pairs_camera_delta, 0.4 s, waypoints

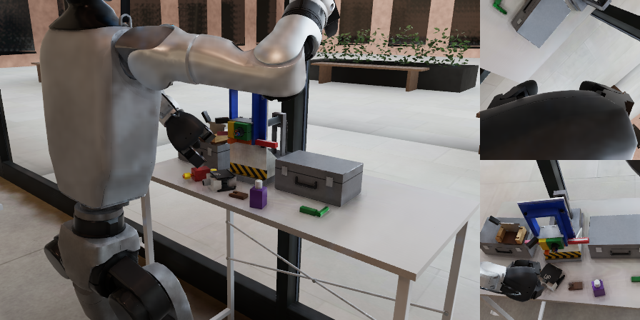R 162 -262 786, 33 61 72, -17 -71 68, 52, tips -27 55 130, -29 117 127, -56 47 56. L -102 -14 1031, 32 47 82, 36 74 -57, 43, tips 12 52 126, 11 102 132, 44 34 51. Camera 381, 0 -95 -30

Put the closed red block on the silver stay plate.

R: position x=+0 y=+0 z=+0 grip=+6 thumb thumb_x=+0 thumb_y=+0 thumb_z=+0 index index_x=+0 index_y=-1 index_z=+0 | L: position x=-29 y=+34 z=+53 rotation rx=-15.4 ry=+2.3 rz=-22.2 grip=+6 thumb thumb_x=+0 thumb_y=+1 thumb_z=+0 index index_x=+0 index_y=-1 index_z=+0
